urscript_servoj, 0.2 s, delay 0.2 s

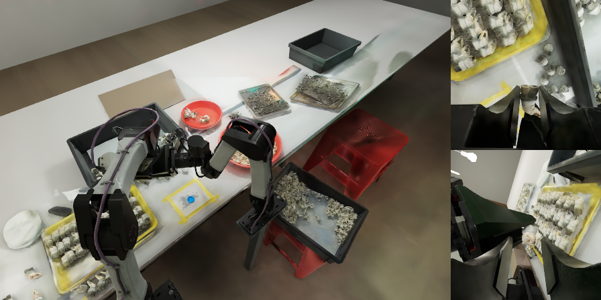R joints 21 98 30 68 -34 67, 329 9 155, 57 82 0, 31 -22 -93, 39. L joints -41 109 100 -76 -34 -107, 341 47 155, 43 37 -82, 87 -43 26, 25. Camera -211 120 837, 50 -42 -76, -65 -76 0
servoj([0.3699, 1.7168, 0.5184, 1.1919, -0.5942, 1.1772]) # right
rq_move(140) # right
servoj([-0.7077, 1.9034, 1.7512, -1.3201, -0.5975, -1.8651]) # left
rq_move(182) # left

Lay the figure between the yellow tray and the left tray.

servoj([0.3165, 1.6464, 0.4490, 1.1665, -0.6580, 1.1725]) # right
rq_move(137) # right
servoj([-0.5744, 1.8715, 1.7066, -1.2346, -0.5975, -1.7399]) # left
rq_move(255) # left
